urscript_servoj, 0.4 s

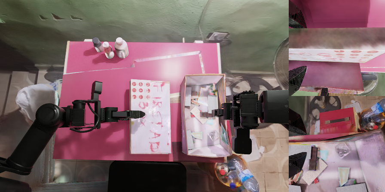R joints -95 -61 102 -102 21 -46 73, 415 -283 90, 7 -10 -99, 1 99 -10, 39. L joints -32 46 -39 -89 132 60 21, 400 41 56, 9 -86 -50, 1 -50 86, 73. Camera 302 16 873, 22 2 -98, 4 -100 -1
servoj([-1.6598, -1.0673, 1.7830, -1.7733, 0.3730, -0.8010, 1.2743]) # right
rq_move(149) # right
servoj([-0.5501, 0.8103, -0.6787, -1.5603, 2.3060, 1.0389, 0.3581]) # left
rq_move(57) # left

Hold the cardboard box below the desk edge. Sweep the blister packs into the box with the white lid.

servoj([-1.7176, -1.0866, 1.7685, -1.8033, 0.2766, -0.8149, 1.3571]) # right
rq_move(137) # right
servoj([-0.5667, 0.8813, -0.6775, -1.5546, 2.3181, 1.0880, 0.3645]) # left
rq_move(26) # left
